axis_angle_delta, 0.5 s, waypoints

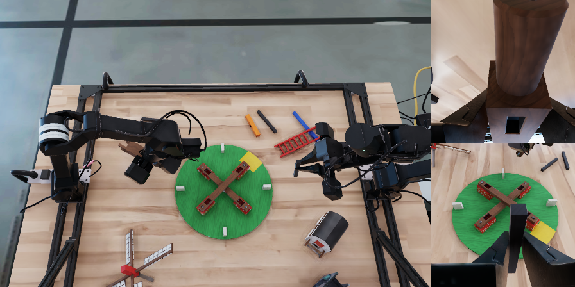R 5 -189 214, 2 80 -59, 100 -3 0, 10. L 101 244 65, 25 42 -87, -87 49 0, 34. Camera -297 26 1022, 41 0 -91, -1 -100 -1

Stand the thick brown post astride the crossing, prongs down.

right position: 0.0 0.0 0.0; gripper: 0.0
left position: -3.7 -9.1 4.4; rotation: -0.78 0.60 -0.15 34.5; gripper: 0.0
